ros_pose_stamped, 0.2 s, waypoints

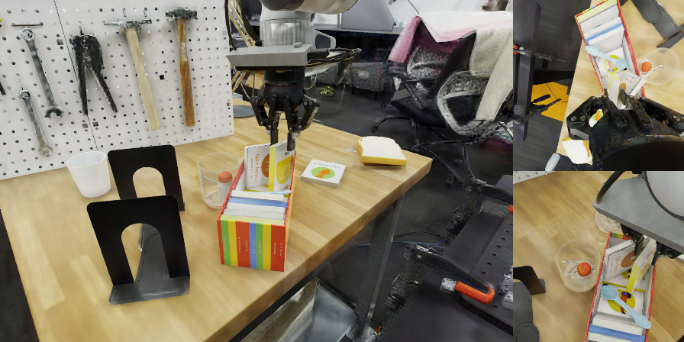R 496 116 135, -12 13 -98, 95 29 -8, 33. Camera 120 523 382, 65 -58 -49, -67 -74 -1
pose: {position: {x: 0.4957, y: 0.1156, z: 0.1352}, orientation: {x: -0.597, y: -0.797, z: -0.015, w: 0.089}}
gripper: {position: 0.0331}

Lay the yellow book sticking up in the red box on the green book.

pose: {position: {x: 0.4959, y: 0.1201, z: 0.1210}, orientation: {x: -0.601, y: -0.793, z: -0.027, w: 0.094}}
gripper: {position: 0.0329}
